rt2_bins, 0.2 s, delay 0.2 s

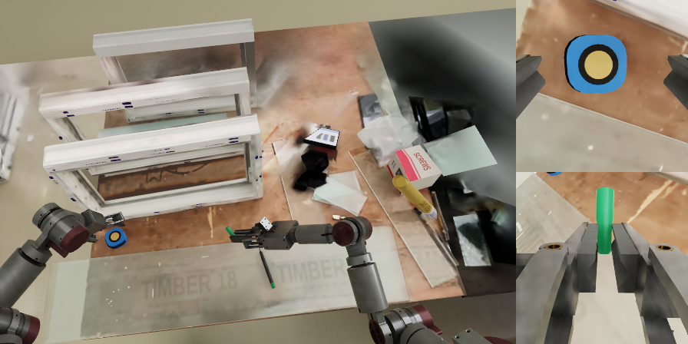R 483 5 113, 28 77 -57, 71 -56 -42, 10. L 559 403 76, 26 -4 -97, 38 -91 14, 81. Camera 68 -41 1226, 49 -3 -87, -11 -99 -2

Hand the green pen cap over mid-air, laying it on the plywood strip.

0 132 124 139 156 157 98 255 128 128 128 128 128 128 1
